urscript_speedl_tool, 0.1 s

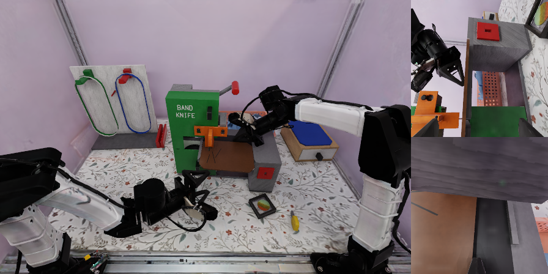R 108 473 551, -77 63 11, 0 -17 99, 0. L -4 498 371, 80 11 59, -2 99 -15, 80. Camera 647, -1 64 77, 100 1 0

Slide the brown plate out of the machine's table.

speedl(in_tool([0.000, 0.000, 0.000, 0.02, 0.01, 0.02]), a=5) # right
rq_move(255) # right
speedl(in_tool([-0.017, -0.017, 0.026, 0.04, 0.03, 0.11]), a=5) # left
rq_move(39) # left
